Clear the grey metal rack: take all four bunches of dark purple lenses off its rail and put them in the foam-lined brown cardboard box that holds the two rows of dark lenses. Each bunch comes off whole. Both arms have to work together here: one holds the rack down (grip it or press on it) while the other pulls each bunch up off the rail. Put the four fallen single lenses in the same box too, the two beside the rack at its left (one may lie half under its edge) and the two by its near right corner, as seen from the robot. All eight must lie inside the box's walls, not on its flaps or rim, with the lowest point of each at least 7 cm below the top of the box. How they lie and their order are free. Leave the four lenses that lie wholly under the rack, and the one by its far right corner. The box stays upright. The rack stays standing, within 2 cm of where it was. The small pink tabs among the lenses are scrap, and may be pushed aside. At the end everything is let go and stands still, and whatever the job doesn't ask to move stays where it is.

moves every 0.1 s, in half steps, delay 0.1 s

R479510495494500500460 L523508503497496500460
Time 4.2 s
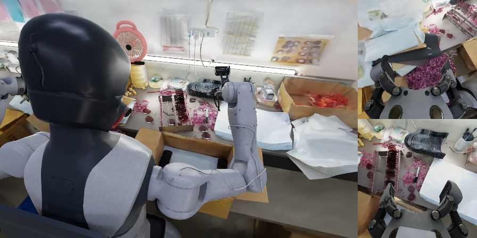C545 R552631428494559580600500507121e562645319 L351624424545557568583501444120e314639323

R459522490487500498460 L547514508494494497460
R442528489483496497469e508476506 L566520508493494498460
R439528489482496498487e511468506 L568522509492492500461
R445528487482500496500 L569522508493494501472
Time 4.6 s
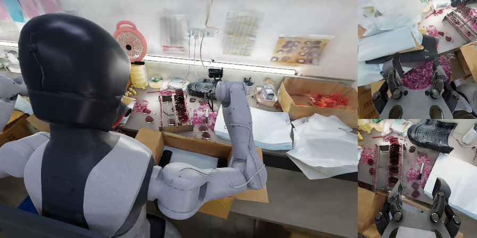C545 R543637426494568573600501507079e562643321 L361627426542559569587496450063e314637325

R442528487483498497500 L569524508492494500486
R435530488483496497500 L569524508492492500500
R438530488483498497500e508456511 L569524508492492500500
R445532487483498497500 L571524507493494498500
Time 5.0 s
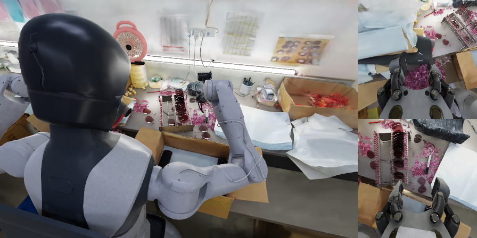C545 R532642424494576565600501508078e562639324 L373630428538562568589493456050e312631328

R452530488485498496500 L571524507493494498500
R446536488483498497500e501464518 L569524505492494500500
R445538487483498497500 L568524507492494500500
R451540489486498497500 L568524507492494500500
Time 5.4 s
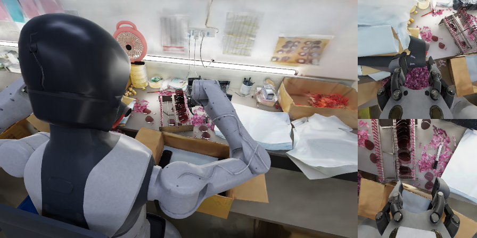C545 R521651421495584554600501508078e563632328 L388634431535565567592488463050e312619337

R451546489486496497500 L568526507492494500500
R453552489486498497500 L568526507493492501500
R456552490487498498500 L568526507491492503500
R461548491487498498500e493484518 L568526507490494501500
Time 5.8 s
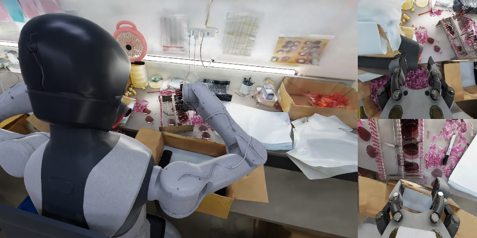C545 R512660419496588546600500509078e561630332 L402639432532568566594485470050e316603348

R466544491489498500500e494480517 L565524509492492500500
R486522497 L565524509492492500500
R496506499 L566524508492494500500
L566524508493492498500
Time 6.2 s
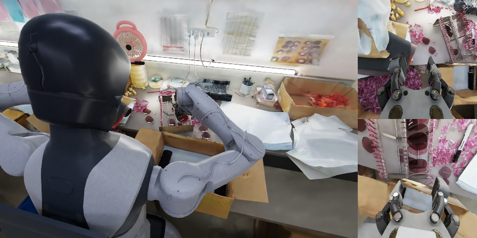C545 R507666417495591542600501510078e560628334 L413643434529571564596482476050e324592359

Re504470499 L566524508493492498500
Re506462497 L569528508493494498500
R507498502 L568526509493492498500e570476555
R504498501 L566528508492492500500e576468546
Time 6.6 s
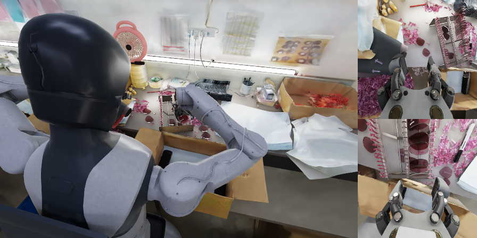C545 R507666417495591542599501510078e561624333 L428648436526575561597479485050e338587373

L564528511493492501500
Re503472497 L564530511493492498500
Re503468497 L564532508493492498500
R507498502 L564532508493492498500
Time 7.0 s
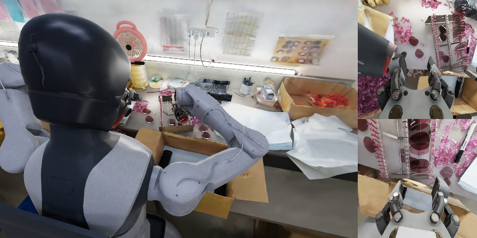C545 R507666417495591542599501510078e561621333 L441654438523578559597477492050e352584381

R504498501 L564532508493492498500
L564534508493492498500e579488521
Re501480499 L562536506493492498500e583484514
Re501476499 L558534511494492500500
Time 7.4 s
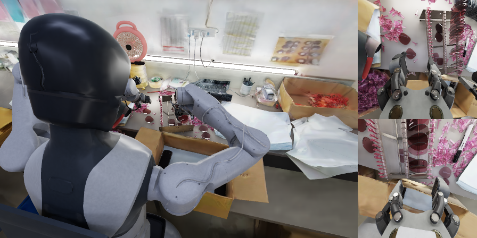C545 R507666417495591542599501510078e561619333 L452660440521580556597475499050e365584386

R504498501 L555532511496492499500
L535524505e554488501
L533520502496498499500e554478492
L528516509497496503500
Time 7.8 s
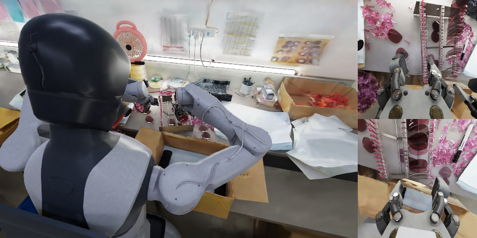C545 R507666418495591542599501510078e561616333 L462666441520582554596474504050e379584388

Re500482500 L530518507497496500500
Re500478497 L523518503
R504498501 L521514502497496500500e544480488
R504498501 L520510500e548470481
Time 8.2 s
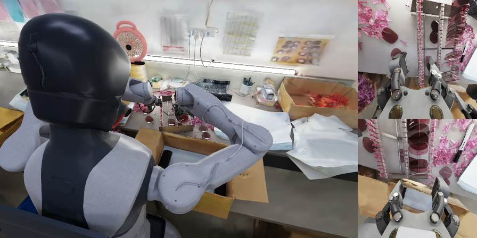C545 R507666418495591542599501510078e562614332 L468670442519583552596473508050e386583388

L511504506
L507504507500498500500
L510506502
Re499486499 L510508499e528484486
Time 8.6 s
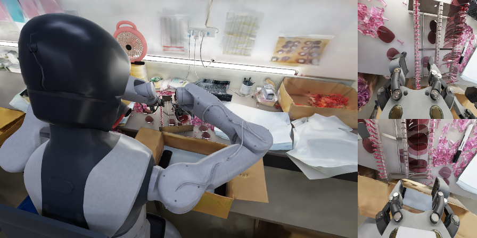C545 R507666418495591542600500510078e562613332 L470670443518583553596474509050e393580386

Re499484499 L511508497497498500500e534480483
L507504504
L504502504
hold
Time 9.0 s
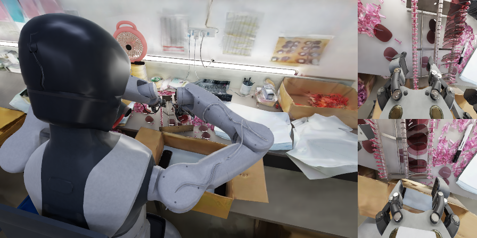C545 R507666418495591542600501510078e561612332 L472671443518583552596474510050e396579384

hold
hold
R496518513 L501522501
R493534527 L503540506
R490552527 L503552506500502500500
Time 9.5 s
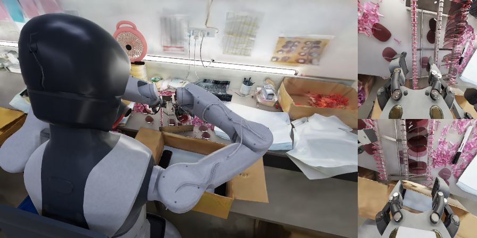C545 R507668420495590543600501510078e561613334 L472675443518584552596474510050e397581385

R490556527 L503552506
R493552515 L500546503e521518502
R496546507 L500540503e520514500
R499528501499500499460 L499520501500500503460
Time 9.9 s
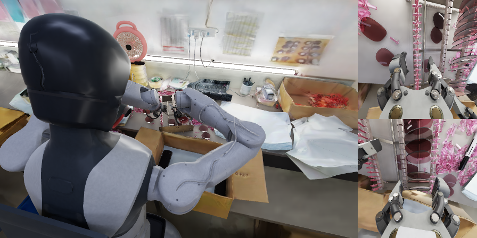C545 R506677424495590542600501510078e559616337 L473683444519584551596473509050e400585386

R499512499499500499460 L499508501501500501460
R497502500500500500460 L501500501501500501462
R499502499500500500460 L501498501500500500481
R497502497500500500460 L503498500500502500485
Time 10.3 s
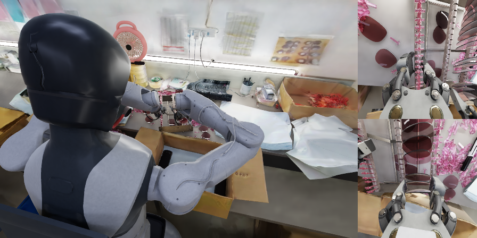C545 R506679425496591542600500510059e558617337 L472685444517584552596475509015e401586386

R497502497500500500460 L503498500500502500485
L501498499499500499485
R497486497
R497468497
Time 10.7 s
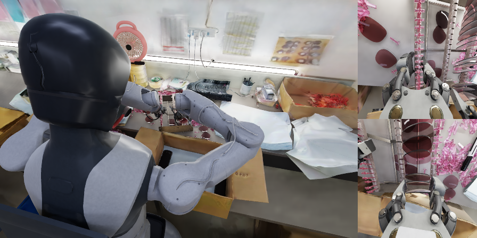C545 R506679424496591542600500509059e558617337 L472685444518584551596475509015e401586386

R499458496
R499460499
R500468497
R500474497
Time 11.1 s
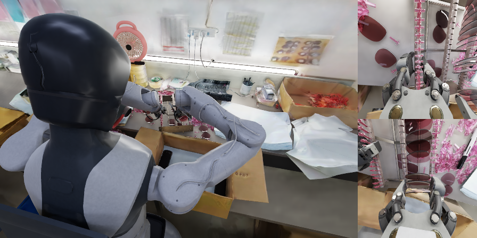C545 R506672423496591542600500510059e559614337 L472685444518584551596474509015e401586386

R500478497
R500482497
R500484497
R501484496
